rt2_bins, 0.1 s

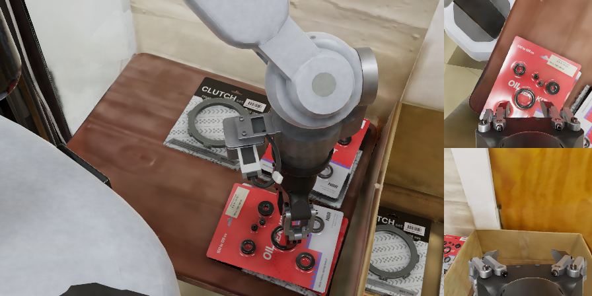R 417 -441 323, 76 32 -57, 39 -92 0, 90. L 329 -92 57, 0 -1 -100, 71 71 0, 52. Camera -19 -247 731, 48 37 -80, 62 -79 0

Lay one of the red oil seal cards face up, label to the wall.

0 128 128 128 128 128 128 0 128 128 123 127 129 129 103
